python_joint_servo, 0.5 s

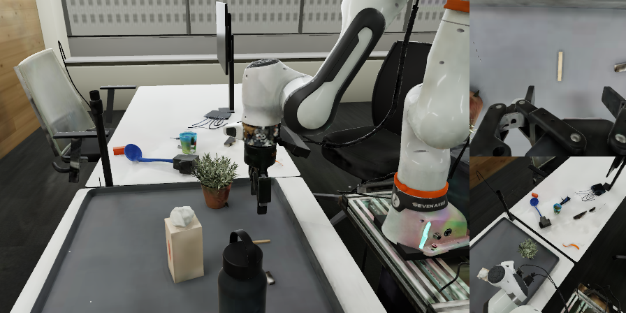R joints -22 -11 20 -156 7 148 -8, 399 -19 119, 0 0 -100, -1 100 0, 88. Camera 550 759 593, -11 -91 -40, -99 12 0
arm.servo_j([-0.381, -0.185, 0.353, -2.723, 0.128, 2.584, -0.146])
arm.gripper.move(0.088)

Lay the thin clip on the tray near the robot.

arm.servo_j([-0.381, -0.180, 0.353, -2.717, 0.128, 2.584, -0.146])
